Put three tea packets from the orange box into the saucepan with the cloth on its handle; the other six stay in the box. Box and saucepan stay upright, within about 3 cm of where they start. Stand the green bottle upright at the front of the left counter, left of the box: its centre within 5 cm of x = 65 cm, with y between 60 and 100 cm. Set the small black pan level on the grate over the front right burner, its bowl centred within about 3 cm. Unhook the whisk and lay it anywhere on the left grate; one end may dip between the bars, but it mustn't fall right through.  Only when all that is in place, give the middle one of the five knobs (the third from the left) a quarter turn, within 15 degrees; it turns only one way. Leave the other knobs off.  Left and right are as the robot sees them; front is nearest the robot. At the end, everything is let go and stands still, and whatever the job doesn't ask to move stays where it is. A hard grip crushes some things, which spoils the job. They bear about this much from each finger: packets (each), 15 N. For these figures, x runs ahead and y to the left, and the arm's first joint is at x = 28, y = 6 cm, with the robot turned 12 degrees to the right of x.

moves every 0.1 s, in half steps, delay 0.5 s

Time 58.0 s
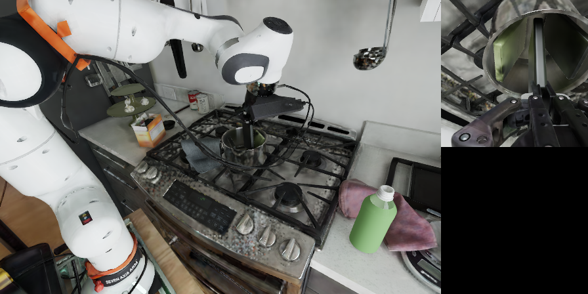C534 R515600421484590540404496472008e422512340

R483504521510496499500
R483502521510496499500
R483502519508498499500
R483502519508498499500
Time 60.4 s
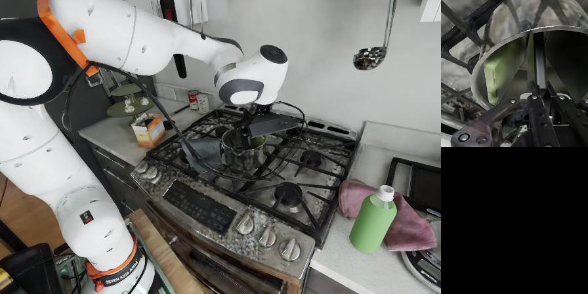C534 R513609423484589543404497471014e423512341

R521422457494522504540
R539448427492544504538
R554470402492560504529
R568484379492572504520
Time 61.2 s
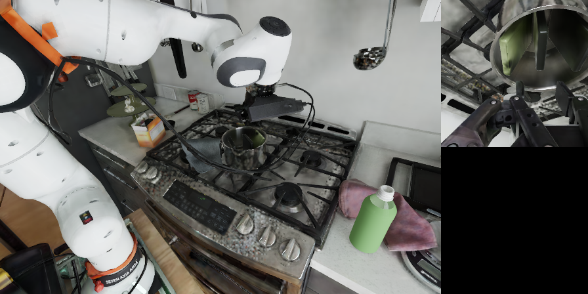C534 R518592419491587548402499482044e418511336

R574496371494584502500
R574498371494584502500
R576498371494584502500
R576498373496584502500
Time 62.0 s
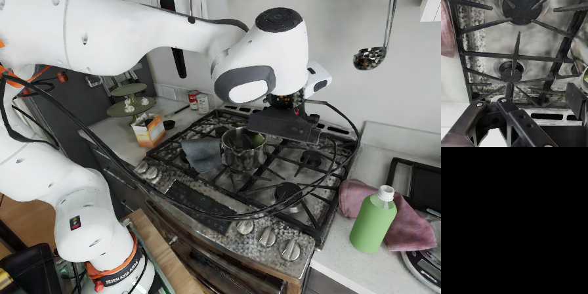C534 R544587379528588538421498562060e411511331

R589502390494576502500
R580502407494564504500
R573502419496556504500
R560504440496542502500
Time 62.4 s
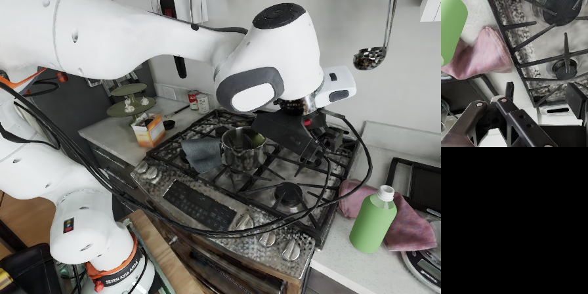C534 R554585360541588525452498588060e412511332

R551504453496534502500
R538506472494522502500
R527506482494514502500
R521506489494508502500
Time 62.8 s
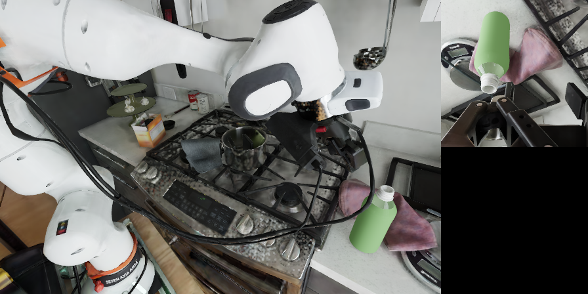C534 R563585347546588511480498598060e415511333

R517506491494506502500
R515506489494506502500
R515506489494506502500
R514506493496504502500
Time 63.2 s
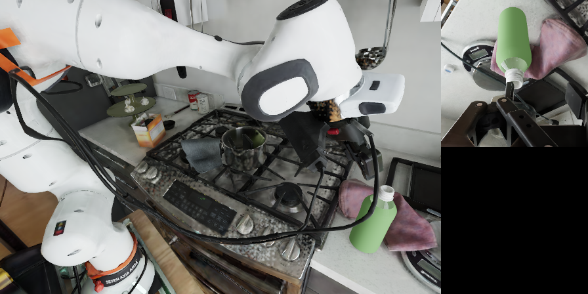C534 R568584341547588505494498600060e419512335

R510506495
R504504498
hold
R496498500
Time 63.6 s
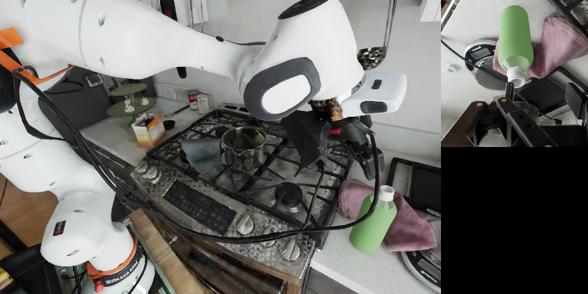C534 R569584341547588502497499600060e421512335

R494496500
R494498500
R494498500
R494500500
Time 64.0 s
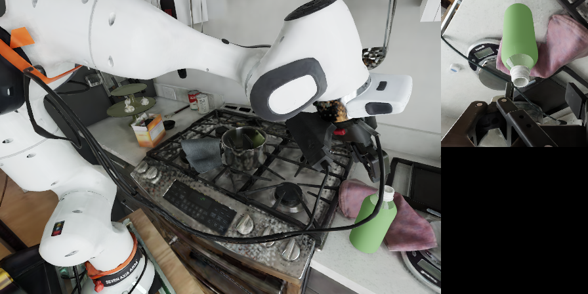C534 R571586340547588501498500600060e423512336

R494498500
R496498500
R496498500
R496498500
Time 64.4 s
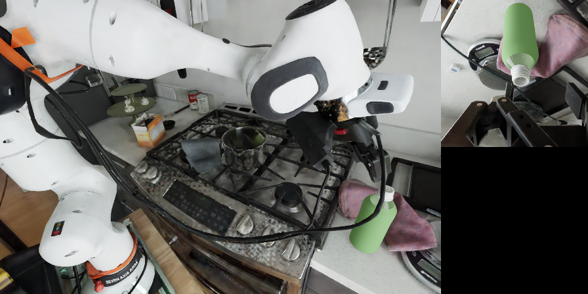C534 R571585340547588501498500600060e423512336

R496498500
R496500500
hold
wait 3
R510514495
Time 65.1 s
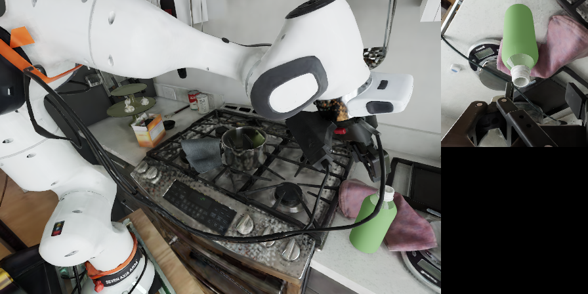C534 R570585340546589501498500600060e423512336

R521526491500502500500
R541546483
R563564476500504500500
R571570477
R575570483
R570558492
R562544498
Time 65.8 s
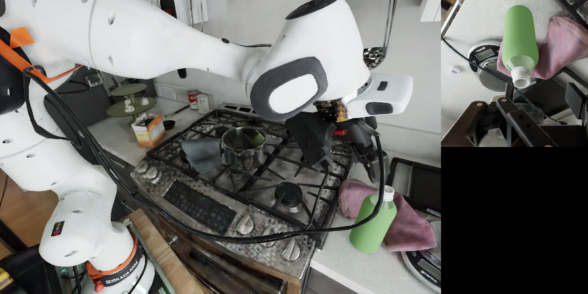C534 R570586339546589501498500600060e423512336

R548524499
R538510500
R532502500502500494460
R530498500502500494460
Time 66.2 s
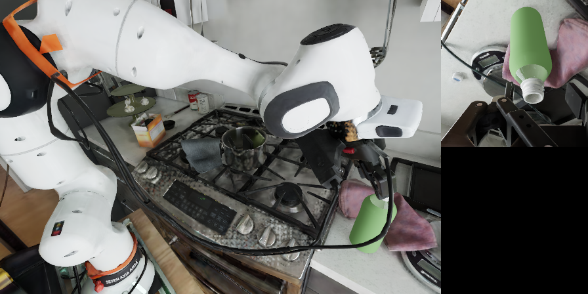C534 R576597336544590499500501600060e431514337

R528500498502500496460
R524502498502498496460
R518506499502498498461
R512506499500500498470
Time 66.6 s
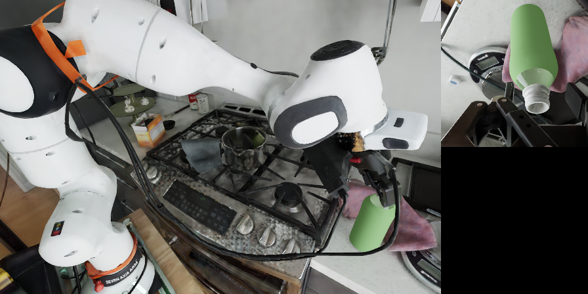C534 R578601336544590499500501600059e435515338

R504488500500500500474
R498472500500500500474
R494438498500500502474
R492406497
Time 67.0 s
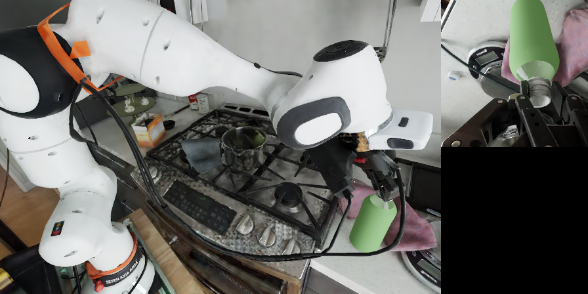C534 R581600336546589500500500600028e437515338

R486392497
R480388497
R476408498
R476430498
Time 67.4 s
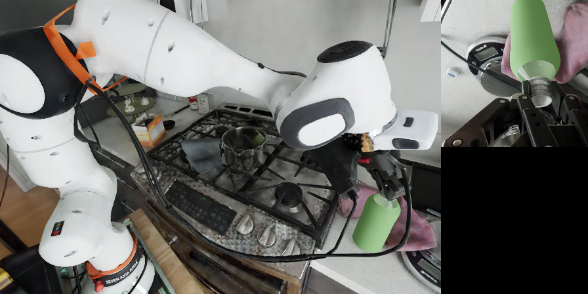C534 R583599336547588500500500600026e438516338

R476458498
R478478497
R478488497
R478490495
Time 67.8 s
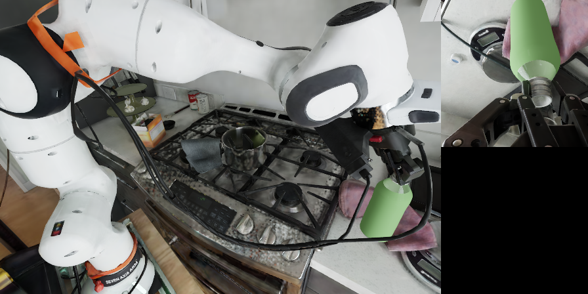C534 R584584336547588501500499600026e436515337

R478490495
R482488497
R484488497
R490492499
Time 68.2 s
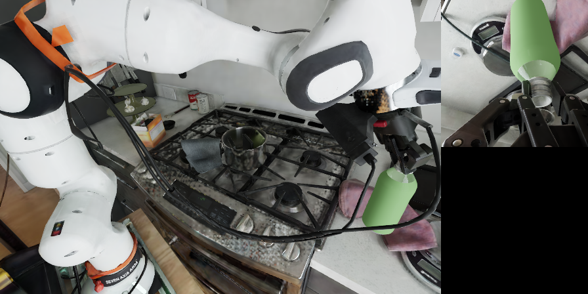C534 R584581336547588501500499600026e435515337

R494498500
R498504502
R498508502
R500508502
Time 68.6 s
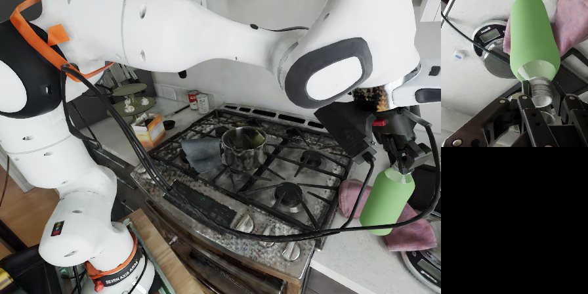C534 R582580335546589501500499600026e434514337

R500506500
hold
hold
hold
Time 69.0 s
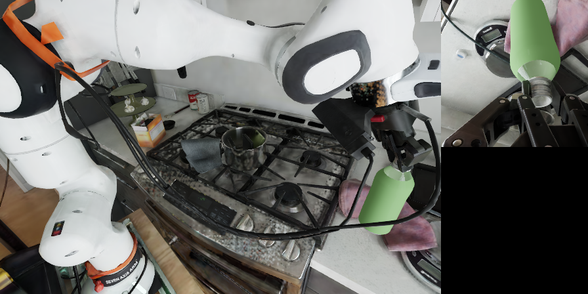C534 R581578335546589500499500600026e433514337

hold
hold
hold
hold
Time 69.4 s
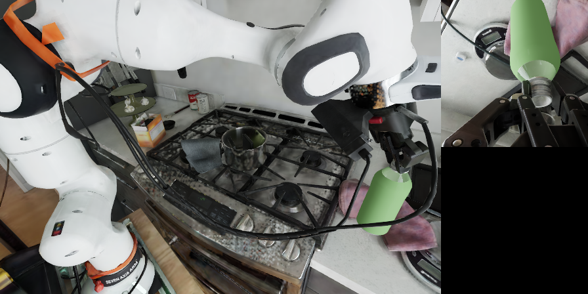C534 R581579335545589500500500600026e432514337

R491492513
R478486525
R449472555
R421458581500496498490
R392444605
R371436618
R359434621502496504490
R355434619
R355440613500496504490
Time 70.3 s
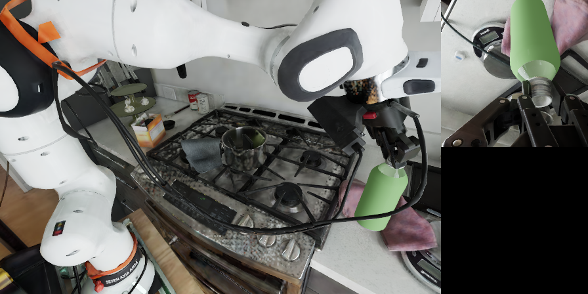C534 R578577341546589499500501600026e428513337

R355446609
R355454607498496502490
R353460608
R350464606496492502490
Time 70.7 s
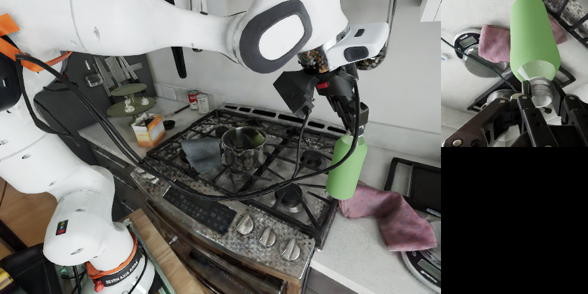C534 R565568358547588501498500600026e416511336

R350468604496488504490
R348474600496484504490
R348478598498482504490
R344486600500480504490
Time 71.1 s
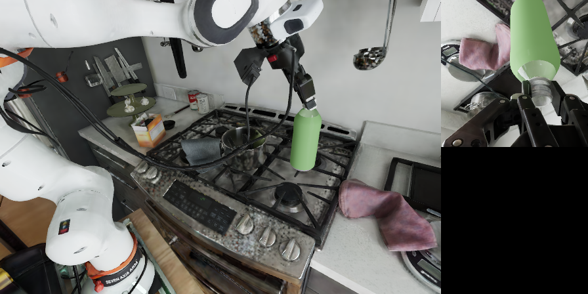C534 R542558379547588504495498600026e400512334

R340492600500480504490
R336496599500480506490
R334498597500480506490e450524469
R334502595500480506490e458522467
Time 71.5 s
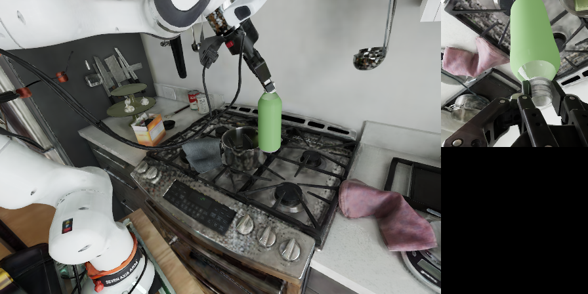C534 R522552395548588505488501599026e389514331

R334504593500480506490
R331508589500478506490
R331510587500476506490
R329514583498474506490
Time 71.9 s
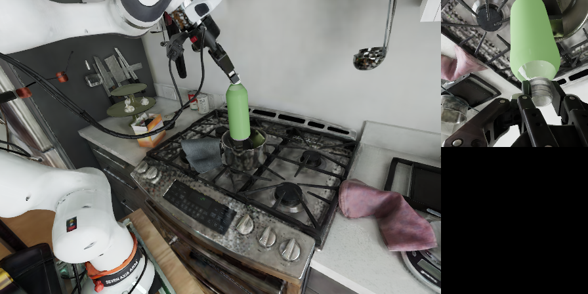C534 R502550409548587510479501598026e381517327

R329516579498472506490
R328520575499472508490
R326522573499470508490
R326524571497470508490
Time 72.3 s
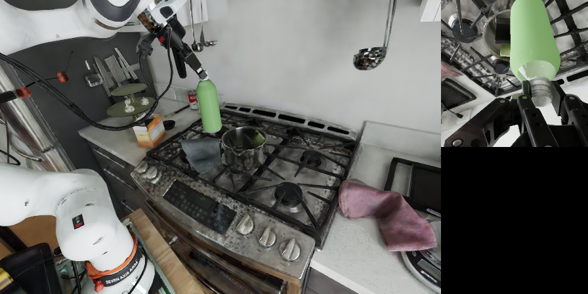C534 R478549424547587515468501595026e376520322

R326524571496470506490
R324524571496470506490
R324522573496470506490
R324522575498470506490
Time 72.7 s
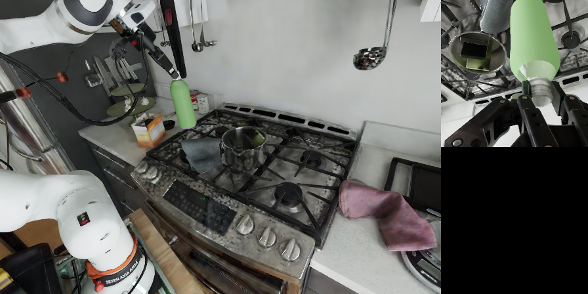C534 R454551437544587522455500589026e373523318

R325524579499468508490
R325526583497466508490
R323530585497466510490
R323532587497466510490
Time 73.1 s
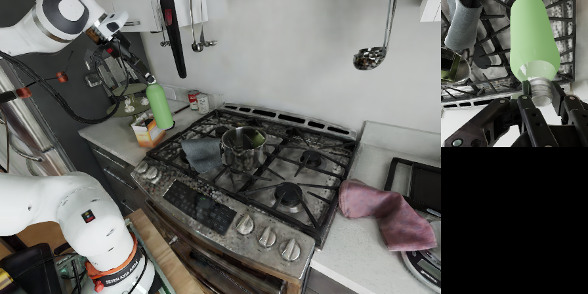C534 R428555447541587528442501581026e372524315

R321536588497464512490
R323542591495462512490
R326544597495460512490
R336550607495456510490
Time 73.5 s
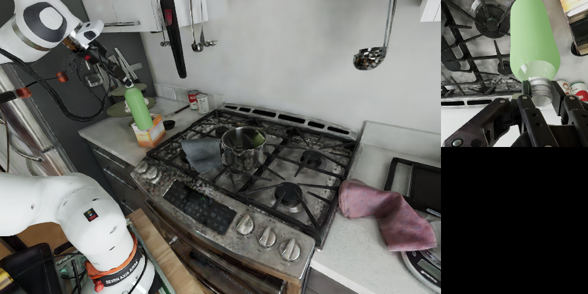C534 R404559455537587533430502572026e372524315

R347554618495450508490
R364562629495444508490
R384562628493444508490
R414540604493452512490
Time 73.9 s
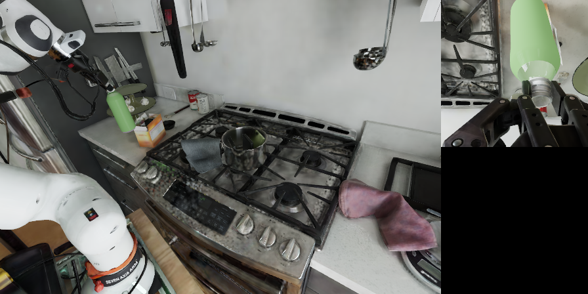C534 R378565466531587540419502558026e374521321

R428526597495454514490
R448500571497464512490
R443510578497460508490
R444516572498460506490
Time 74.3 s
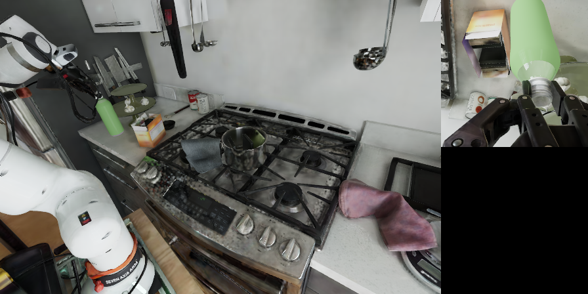C534 R356576480523586545408504538026e377518335

R441528574498458504490
R462538567500470502490
R476544560500482500490
R485542549502490500490
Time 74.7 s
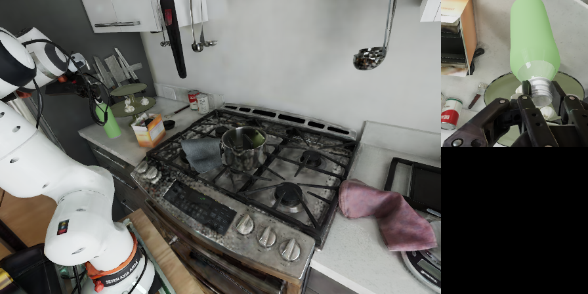C534 R347585492511588546402502519026e382518351

R491536541502494500490
R490522533
R490514527502496504490
R489508523502496504490
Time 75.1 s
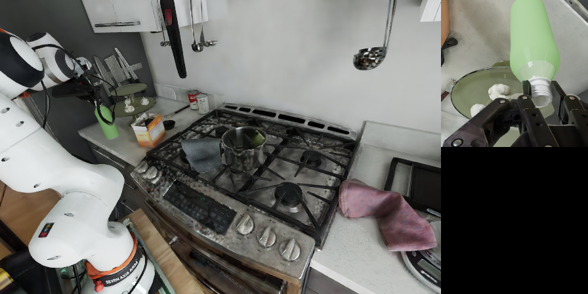C534 R341591499501589546400500502026e379521358

R491506521502496506490
R491502517500494506490
R493502514500494506490
R493502512498496504490
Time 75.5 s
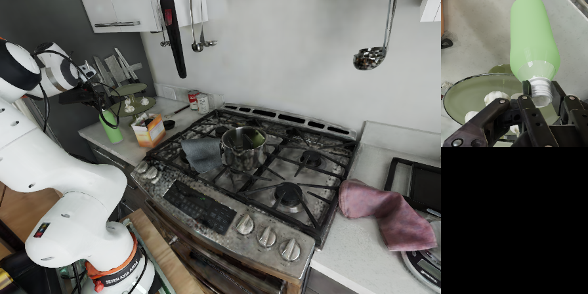C534 R341599503503589546400502501026e374524361

R493502512498496504490
R493502512498496504490
R493502512498496504490
R493502510
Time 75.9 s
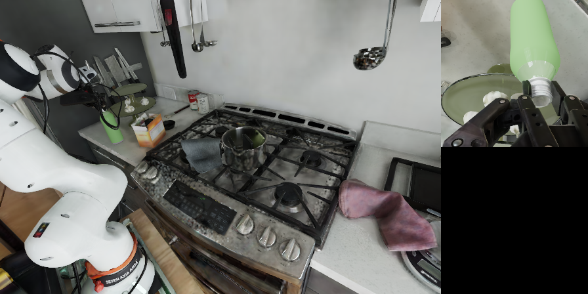C534 R340600504502588547400502501026e373525361

R492502506
R494500504
R494500502
R496500500
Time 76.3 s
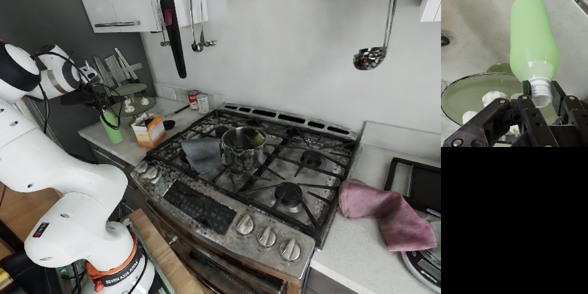C534 R340600504501589547400501500026e373525361

hold
hold
hold
hold
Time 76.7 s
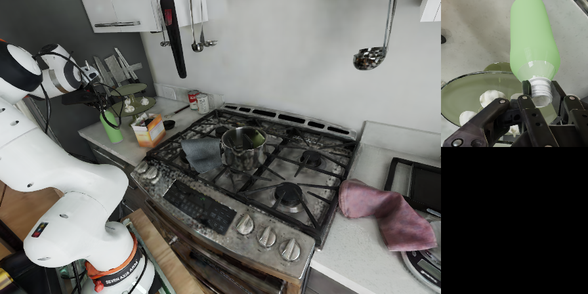C534 R340600505500589546400500499026e373525362

hold
R500502498500500500529
R500502498500500500529
R500502498500500500529
R502500500500500500521
R504478494500500502513
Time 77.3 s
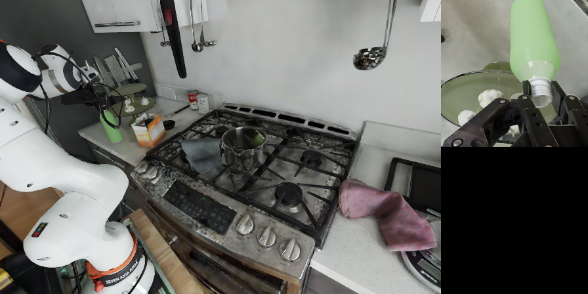C534 R339600506500588547400500499026e373526363

R503460486
R504420470502502502525
R503384454502504502525
R500348440506518500522
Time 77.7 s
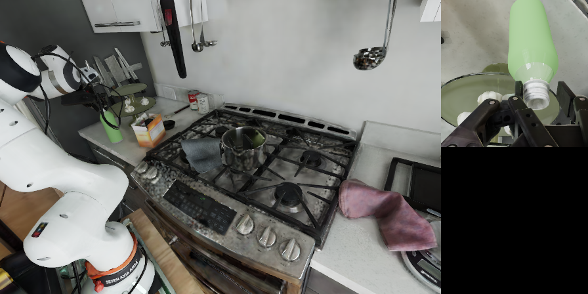C534 R339601505500589546400501499046e372526363

R500328434510530501513
R506322432514540501505
R510326433518546501500
R522332434524548496500
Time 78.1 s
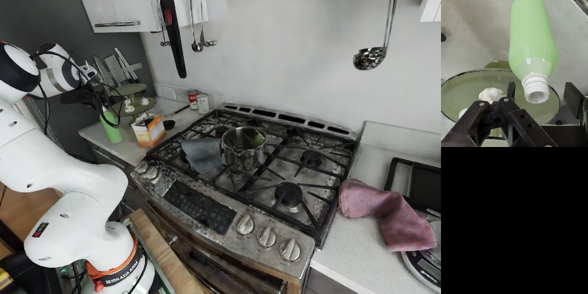C534 R339596505500588547400501499061e373525361

R534334436530548492500
R550338435537550488500
R564338432543550481500
R584342435549552477500
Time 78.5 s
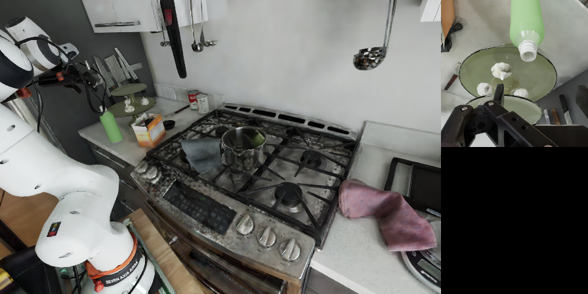C534 R338568496508585552401501513079e378520350

R598346436550552475500
R623356450550546473500
R642364463548538471500
R665382479544530471500
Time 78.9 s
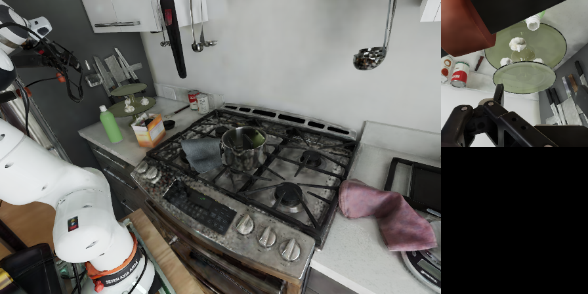C534 R341543486521577561406499533080e376519340

R676396495542524473500
R683412510541518477500
R686424518539514479500
R686438526535510486500
